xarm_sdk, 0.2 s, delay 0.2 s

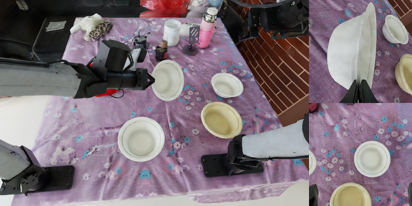R 277 -350 308, 49 2 -87, 2 -100 -1, 98. L 276 -51 137, 41 -74 -53, -51 -67 54, 4. Camera -101 -13 561, 55 -8 -83, -8 -100 5
right.set_servo_cartesian([277.1, -350.2, 307.7, -179.7, -29.2, 1.1])
right.set_gripper_position(850)
left.set_servo_cartesian([275.5, -51.0, 136.7, 134.7, -40.9, -4.0])
left.set_gripper_position(38)

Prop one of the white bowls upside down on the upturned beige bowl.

right.set_servo_cartesian([277.2, -350.2, 307.8, -179.6, -29.2, 1.1])
left.set_servo_cartesian([291.7, -44.2, 161.5, 156.3, -59.9, -26.9])
left.set_gripper_position(0)
